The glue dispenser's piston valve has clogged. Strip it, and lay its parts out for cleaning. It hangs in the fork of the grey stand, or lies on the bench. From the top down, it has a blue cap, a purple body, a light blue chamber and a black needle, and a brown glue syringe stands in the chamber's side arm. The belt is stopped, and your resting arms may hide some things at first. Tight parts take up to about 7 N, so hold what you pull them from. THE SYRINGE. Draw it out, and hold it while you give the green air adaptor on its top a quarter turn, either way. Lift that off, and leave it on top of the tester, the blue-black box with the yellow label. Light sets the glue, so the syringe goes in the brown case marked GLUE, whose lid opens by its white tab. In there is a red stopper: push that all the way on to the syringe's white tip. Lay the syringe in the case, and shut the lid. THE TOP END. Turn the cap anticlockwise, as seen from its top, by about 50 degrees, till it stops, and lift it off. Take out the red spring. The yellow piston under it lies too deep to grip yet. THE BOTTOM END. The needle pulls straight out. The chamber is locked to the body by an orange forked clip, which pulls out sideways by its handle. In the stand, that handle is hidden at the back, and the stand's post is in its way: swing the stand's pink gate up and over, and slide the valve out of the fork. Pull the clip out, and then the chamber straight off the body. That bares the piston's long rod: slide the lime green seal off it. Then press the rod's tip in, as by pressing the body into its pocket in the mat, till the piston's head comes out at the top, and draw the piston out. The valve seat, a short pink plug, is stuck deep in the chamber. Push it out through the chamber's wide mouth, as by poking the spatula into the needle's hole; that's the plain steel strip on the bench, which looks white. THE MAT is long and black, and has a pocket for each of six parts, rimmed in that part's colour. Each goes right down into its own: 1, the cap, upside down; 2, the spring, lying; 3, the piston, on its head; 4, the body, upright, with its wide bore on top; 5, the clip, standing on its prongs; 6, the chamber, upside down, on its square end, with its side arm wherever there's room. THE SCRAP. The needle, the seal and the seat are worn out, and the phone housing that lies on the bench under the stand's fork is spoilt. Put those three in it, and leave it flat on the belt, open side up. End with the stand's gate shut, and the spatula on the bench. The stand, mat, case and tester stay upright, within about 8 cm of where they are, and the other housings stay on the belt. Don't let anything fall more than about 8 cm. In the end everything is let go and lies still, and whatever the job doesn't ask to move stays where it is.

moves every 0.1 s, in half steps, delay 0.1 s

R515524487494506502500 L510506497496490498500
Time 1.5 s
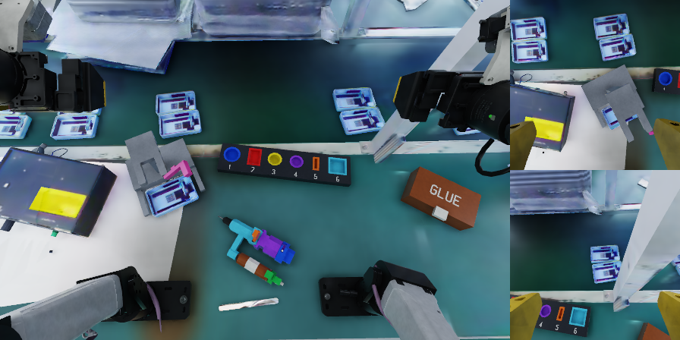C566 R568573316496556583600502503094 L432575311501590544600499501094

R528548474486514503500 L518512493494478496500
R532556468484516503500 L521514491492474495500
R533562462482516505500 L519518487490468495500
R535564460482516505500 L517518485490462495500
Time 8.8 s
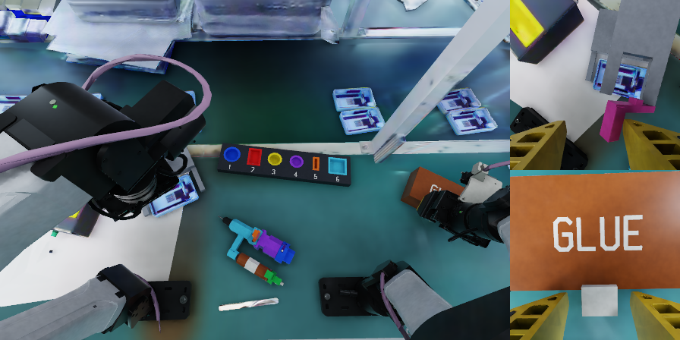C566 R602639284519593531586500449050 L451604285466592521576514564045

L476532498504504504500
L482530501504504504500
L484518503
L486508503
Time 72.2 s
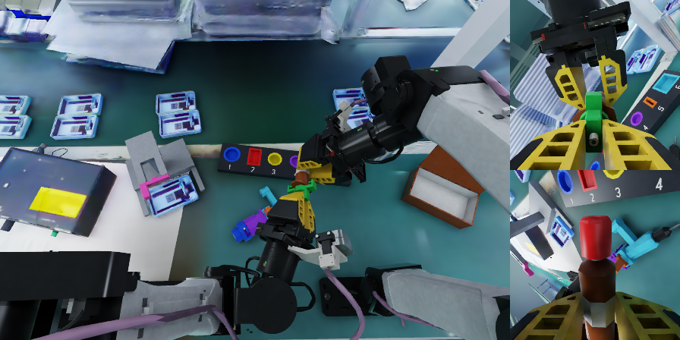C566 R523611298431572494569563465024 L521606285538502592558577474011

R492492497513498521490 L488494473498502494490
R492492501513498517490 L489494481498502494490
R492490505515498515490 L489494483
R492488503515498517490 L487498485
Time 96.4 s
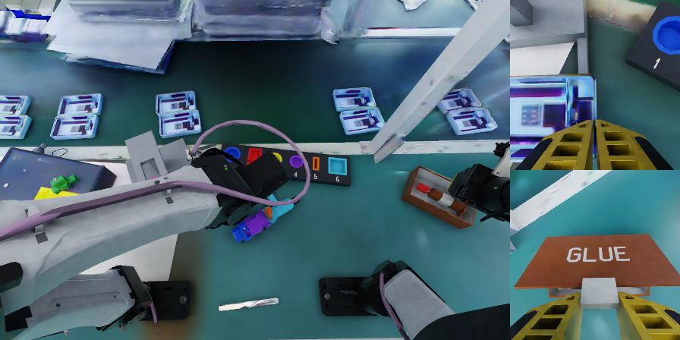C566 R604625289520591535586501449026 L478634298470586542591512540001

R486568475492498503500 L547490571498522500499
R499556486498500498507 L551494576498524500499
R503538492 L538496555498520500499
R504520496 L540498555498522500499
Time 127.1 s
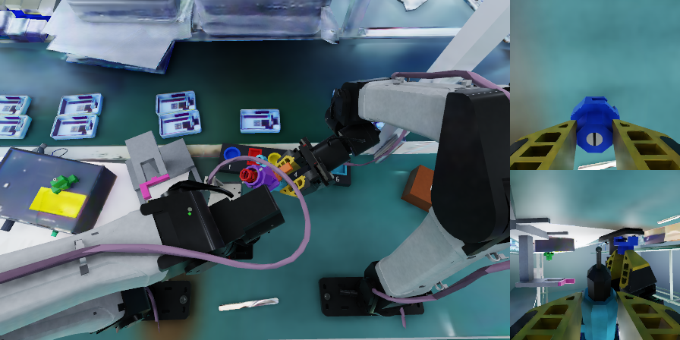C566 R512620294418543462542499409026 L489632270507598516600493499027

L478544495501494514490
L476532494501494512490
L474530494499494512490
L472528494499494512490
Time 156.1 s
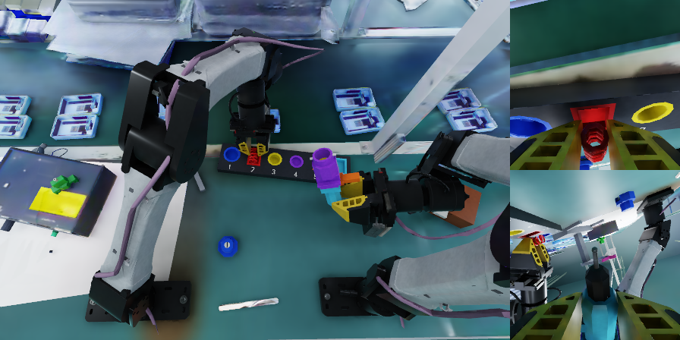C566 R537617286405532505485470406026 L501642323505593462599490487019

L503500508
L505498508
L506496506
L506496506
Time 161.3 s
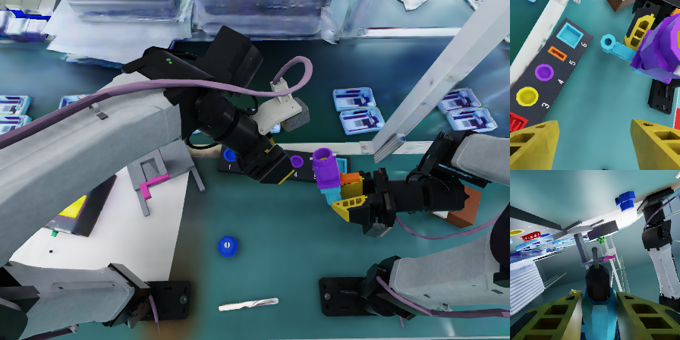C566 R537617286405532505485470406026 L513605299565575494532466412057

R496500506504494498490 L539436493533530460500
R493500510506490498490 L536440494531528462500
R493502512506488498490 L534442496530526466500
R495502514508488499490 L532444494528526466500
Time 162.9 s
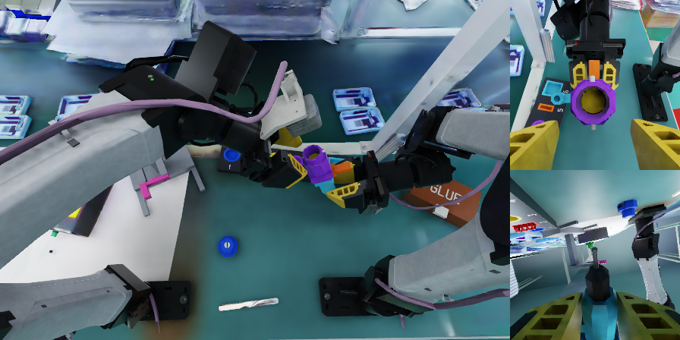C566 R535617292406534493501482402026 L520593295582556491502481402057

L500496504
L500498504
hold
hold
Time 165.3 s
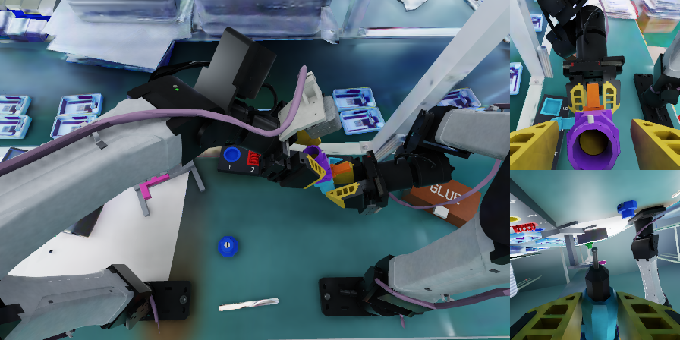C566 R535617292406535493501483402026 L528594295585552490498484401057

L498522500496498504500
L498510500
L502500502
hold
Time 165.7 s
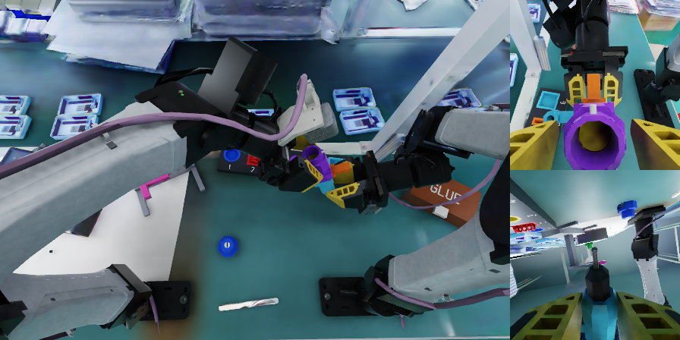C566 R535617292406535493501483402026 L527597295584553489499482402057

hold
hold
hold
L500498500500500500462
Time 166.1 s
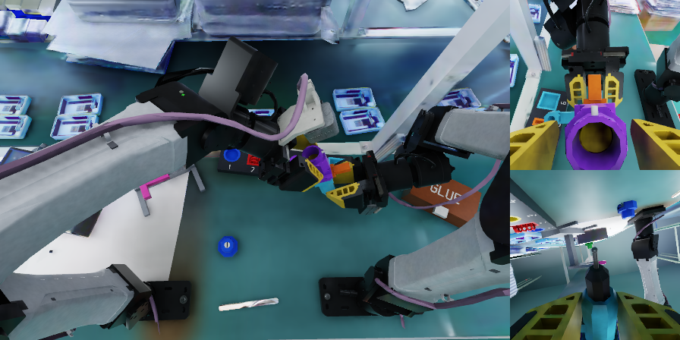C566 R535617292406535493501483402026 L528597295584553489499482402057

L500498500500500500462
L500498500500500500480
L500498500502500500483
L500498500502500500483
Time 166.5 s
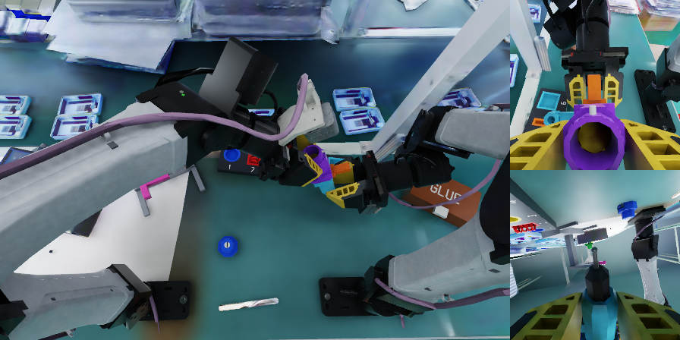C566 R535617292407535493501483401026 L528597295584553489499482402038

L500498500502500500483
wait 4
R500500498500500502518
R500500498500500502518
R500498498500500502515
L500494500
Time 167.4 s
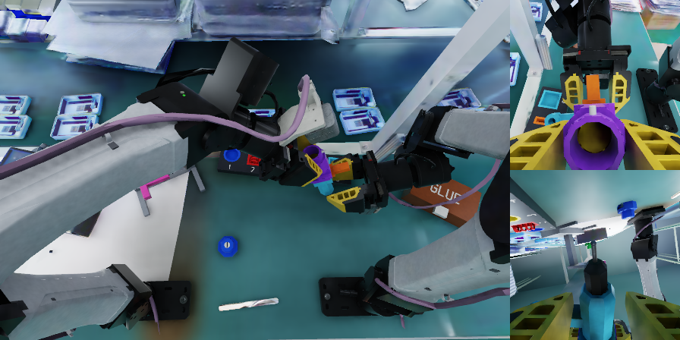C566 R535617291406534492502483401043 L528598296583554491500483402038

L500494498
L500494498
L484496497513504493490
L466500496527504488490
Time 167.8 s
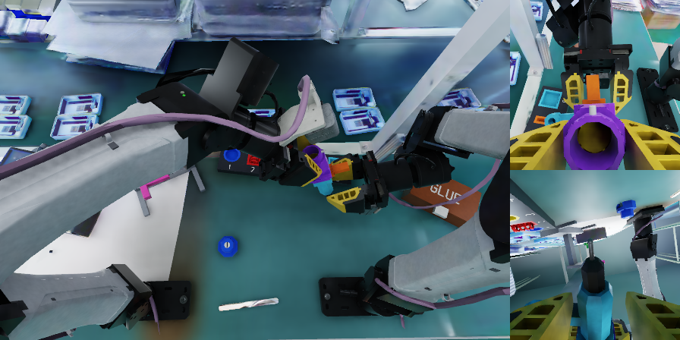C566 R534617291406534492502483401043 L527598296583554491500483401038

L455502489539508485490
L451494491549508481490
R524492502 L458484495556510478490
R548484501500498498500 L460484495560512476490
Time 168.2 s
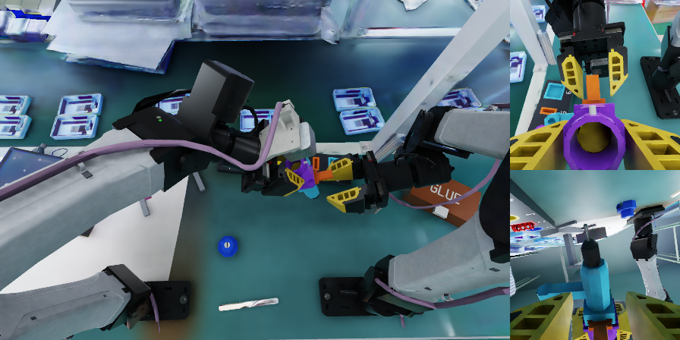C566 R535617291406534492502483401043 L520601293585553496498496400038

R524490494504490496500 L460488495560512478490
R488500477507478492500 L458488493560512478490
R443490460509468491500 L462486493558514478490
R427480459517466487500 L464484492556514478490
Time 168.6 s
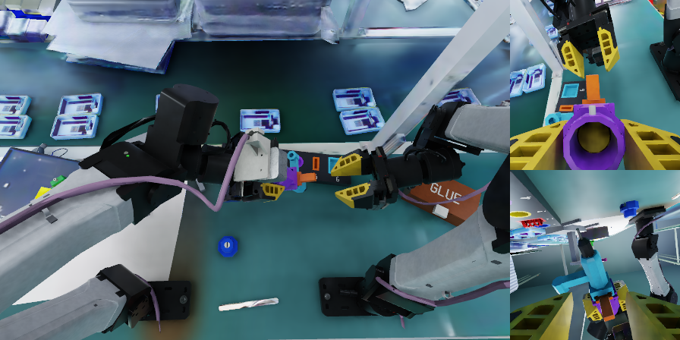C566 R535616291407534488507486401043 L511602291589545507496524403038

R446478472521476487500 L476482494545514481490
R462478497523478486500 L475484490545514481490
R473480516521476483500 L469486488549514481490
R479496543527470482500 L459492485553514480490
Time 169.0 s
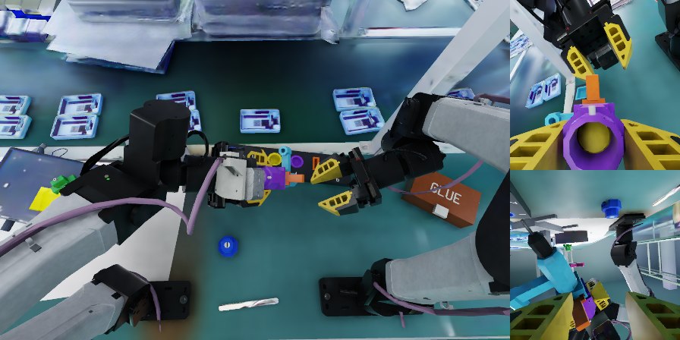C566 R528611288411540479521494402043 L507602291592538511494540409038

R484510553529464480500 L461490483555514482490
R495524542521474483500 L475486486545514485490
R501532538517478487500 L491482489531514488490
R506530532517482489500 L501484492521512491490
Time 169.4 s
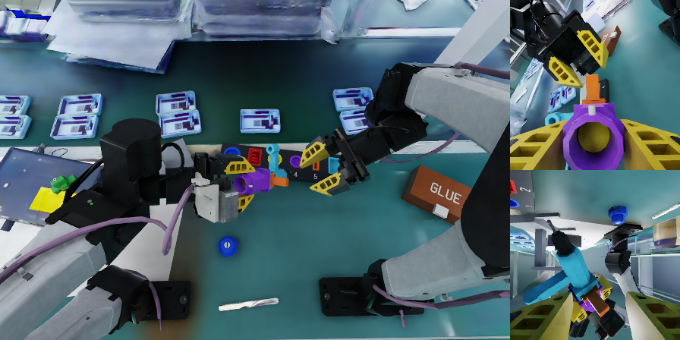C566 R524611295417548470535502406043 L501603289594529516495560420038

R504526536519482491500 L500488494513508493490
R504524532519484491500 L500494496508506495490
R502522526518484493500 L500496496506504496490
R502520524517486493500 L500498496
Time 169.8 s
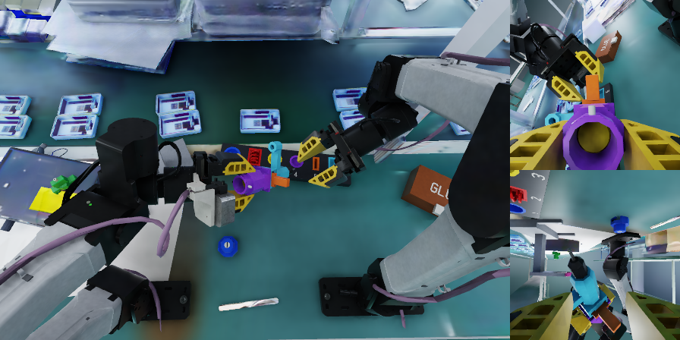C566 R524613299420550467541505409043 L501601289595526514494563423038

R502520524517486493500
R502520524517488493500
R504518524517488493500
R505516520514490495500
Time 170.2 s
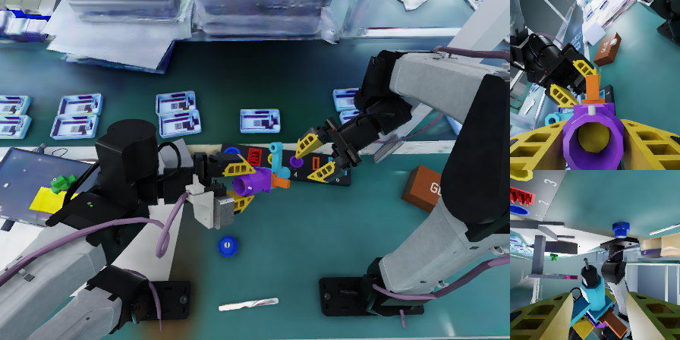C566 R524615301422551465544507411043 L501601288596526513494564424038

R505514514512492495500
R503512510510492495500
R503512508510494495500
R503510508508494495500
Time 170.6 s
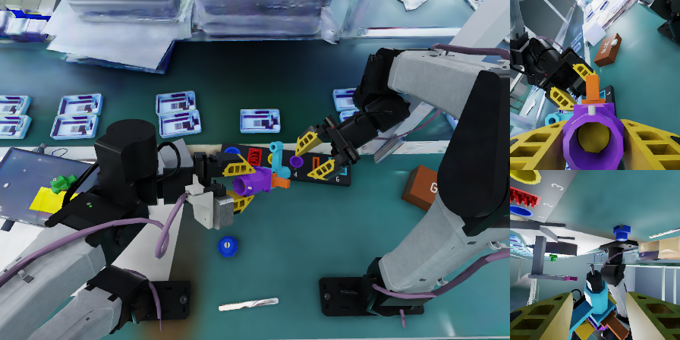C566 R524615303422552465546509411043 L501601288596525514494565424038

R504510506508494495500
R504510506508496495500
R502508506506498496500
R502504504
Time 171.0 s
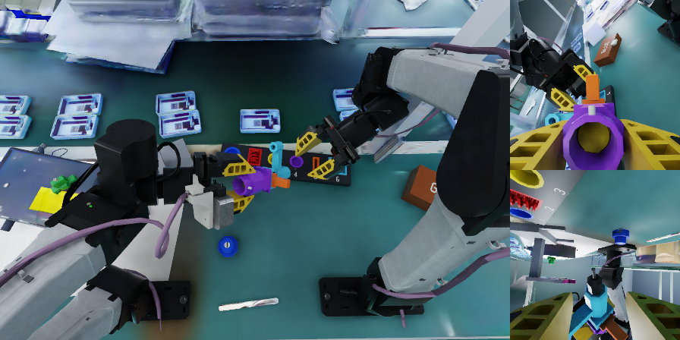C566 R524616303424554465548510413043 L501601288596525514494565424038

hold
hold
hold
hold
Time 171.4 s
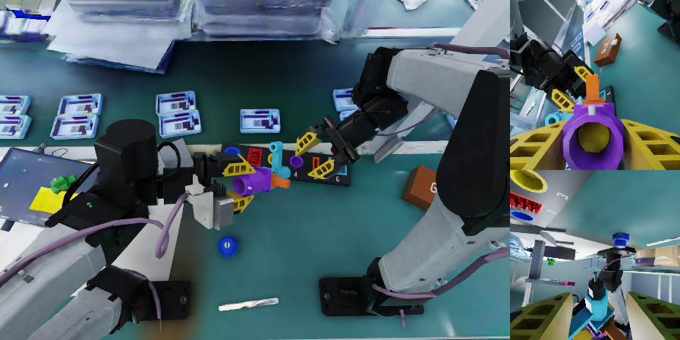C566 R524617304424555465548511413043 L501601288596525514494565424038

R486502497496496500500
R476504494494494500500
R474506494494494500500
R478508493494498500500
R482508495
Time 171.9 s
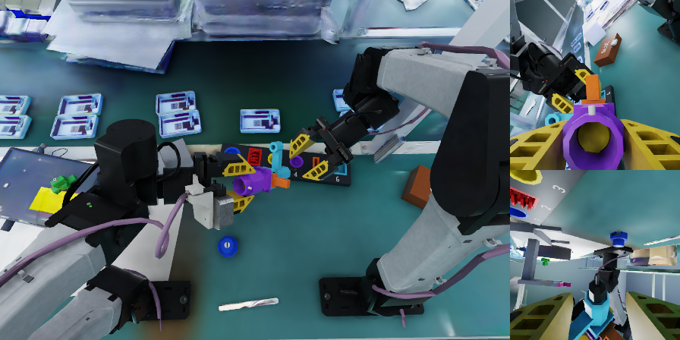C566 R521617302426556461552510415043 L501601288596525514494565424038

R482508493
R483508489494504502500
R483506487494504504500
R483502489496504504500
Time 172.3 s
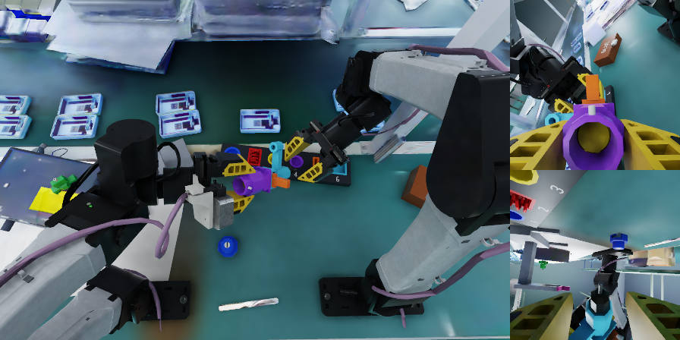C566 R519619302428556460553509416043 L501601288596525514494565424038

R485498491498504504500
R488494493498506504500
R492492495498506506500
R494490496498506506500
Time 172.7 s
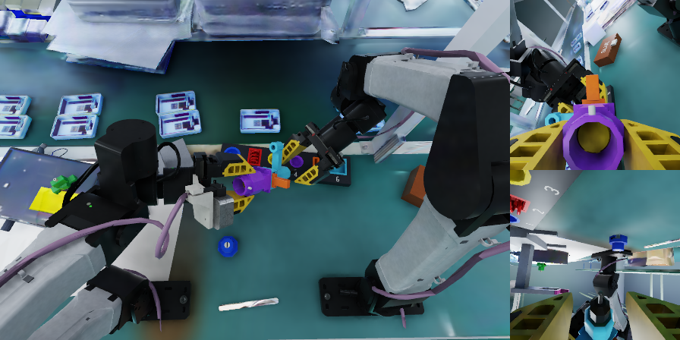C566 R518620301428557460553508416043 L501601288596525513494564424038

R494490496498506506500
R494490496498506506500
R496490496
R498492500
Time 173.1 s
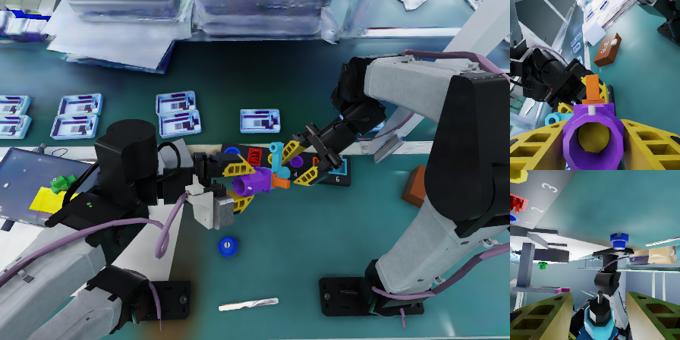C566 R517620301427555460552508415043 L501601288596525513494564424038

R500494500
hold
hold
hold
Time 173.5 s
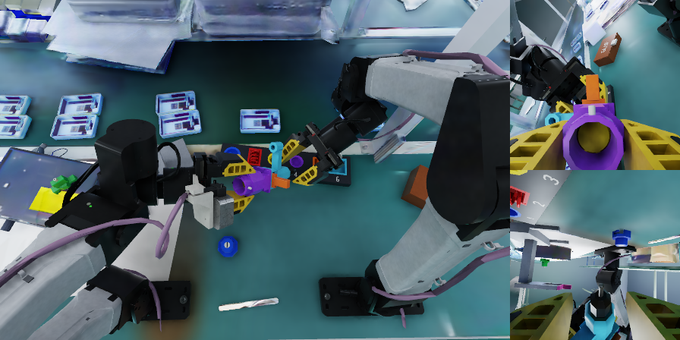C566 R517619301425554461551509414043 L501601288596526514494564424038

R500500500500498498460
R500500500500498498460
R500500500500498498478
R502500500500500498487
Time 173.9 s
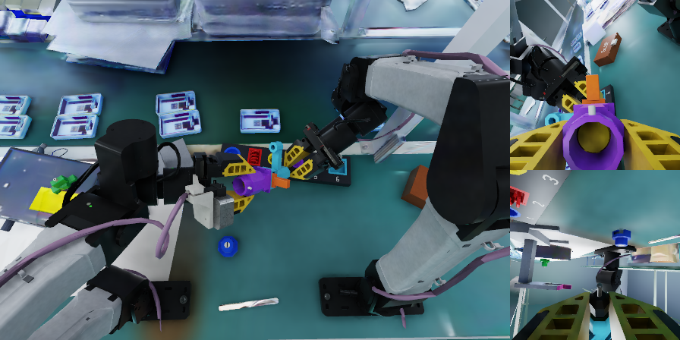C566 R517619300425554461551509414014 L501601288596526514494564424038

R502500500500500498487
R502500500500500498486
R510506507
R517512511
R519516513
R519516513
R519522513
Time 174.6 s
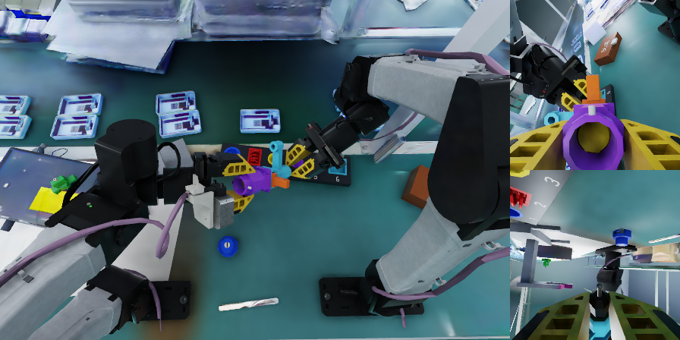C566 R518619301425554462550509414014 L501601288596526514494565424038

R519526513
R521528515
R523528516
R519526513
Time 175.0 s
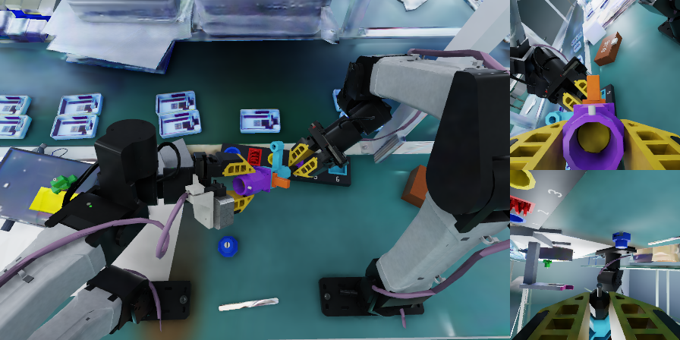C566 R520620302425554462550508414014 L501601288596526514494565424038

R513520509
R508518507
R506514504
R506514504
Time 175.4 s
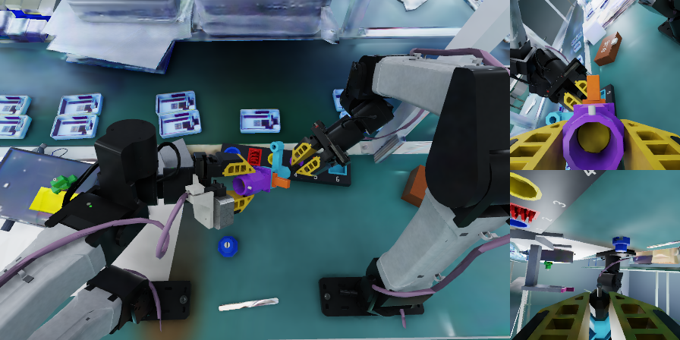C566 R521621303425554462550509414014 L501601288596526514494565424038

R506514502
R504514502
R504512500
R502508500
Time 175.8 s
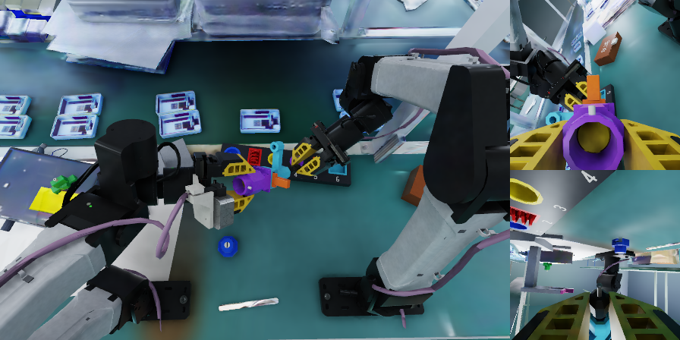C566 R521622304426555461551509414014 L501601288596526514494565424038

hold
hold
hold
hold
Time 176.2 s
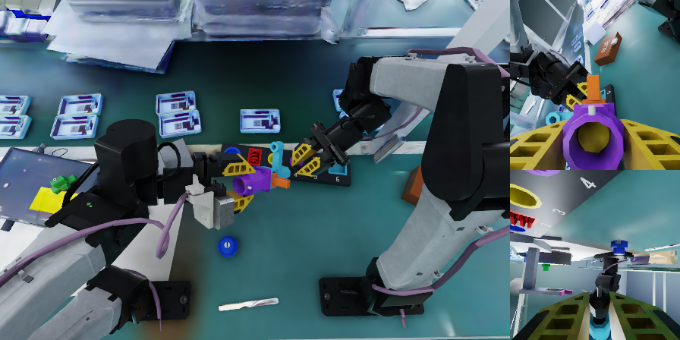C566 R522623304426555461552509415014 L501601288596526514494565424038

R504504506502500498490
R505508512504498496490
R498512524511492493490
R490516533517484487490
R481518547523478482490
R476522555530474476490
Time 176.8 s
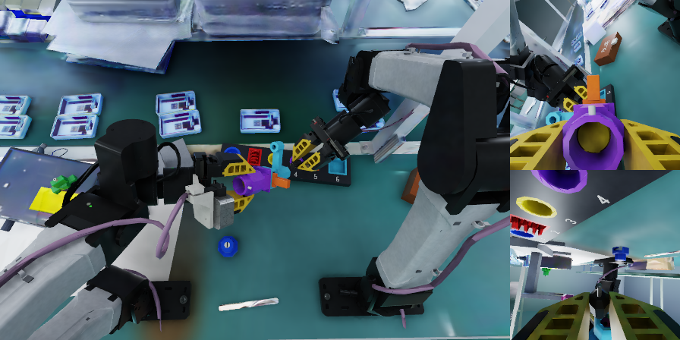C566 R522624308430559461555511417014 L501601288596526514494565424038

R476526561532472472490
R480530563534472470490
R481532567534472468490
R481532567534474468490
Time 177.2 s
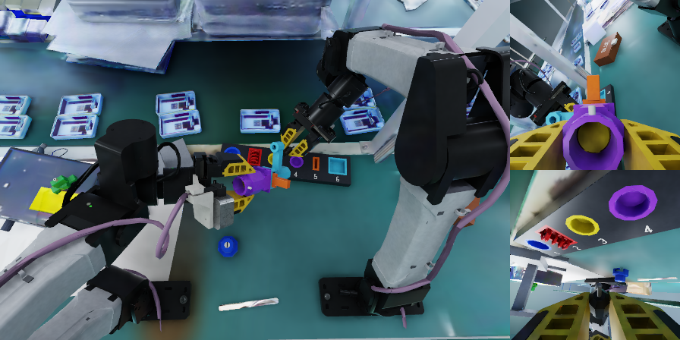C566 R518627317444573462569516430014 L501601288596526514494565424038

R481530569534474468490
R481530571536474468490
R481530573538472467490
R481530575538472467490
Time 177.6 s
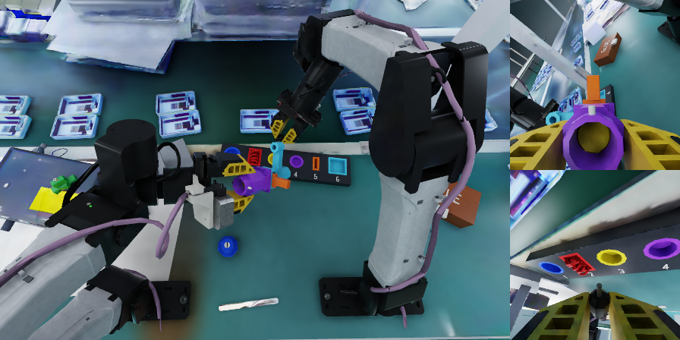C566 R515630327461586468581516444014 L501601288596526514494565424038

R481528577540472469490
R481526579540470469490
R481526579540470469490
R481524581542470469490
